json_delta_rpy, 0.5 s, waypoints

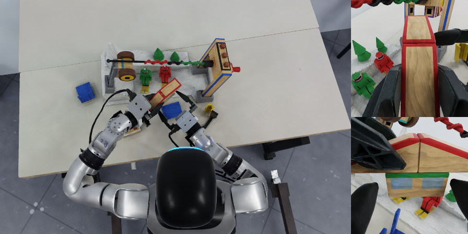R 305 45 126, 76 64 11, 60 -76 24, 77. L 304 78 150, 63 -71 -30, -77 -63 -13, 31. Camera -32 36 1013, 31 -1 -95, -4 -100 0

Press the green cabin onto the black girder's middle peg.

{"right": {"position": {"x": 13.2, "y": 7.9, "z": -0.2}, "rotation": {"roll": 0.3, "pitch": 0.8, "yaw": -0.3}, "grip": 0.95}, "left": {"position": {"x": -0.1, "y": 0.1, "z": 0.0}, "grip": 0.22}}
